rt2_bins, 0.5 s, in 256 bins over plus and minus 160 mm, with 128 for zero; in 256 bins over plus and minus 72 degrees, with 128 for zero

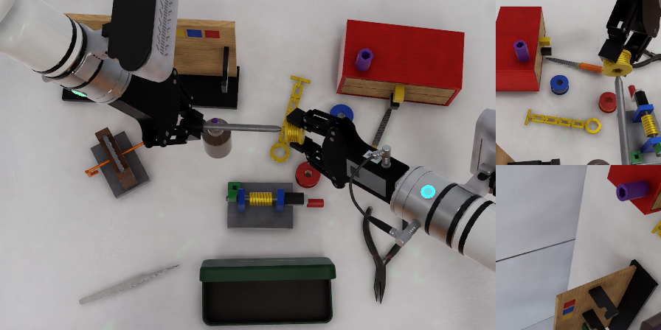R 406 -19 153, 52 75 -41, -46 -15 -87, 32. L 415 109 131, -2 -50 -87, -100 4 0, 16. Camera 157 26 916, 26 2 -96, 7 -100 0

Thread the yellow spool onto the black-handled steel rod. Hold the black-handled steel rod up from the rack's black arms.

0 129 149 124 129 129 132 255 128 128 128 128 128 128 255
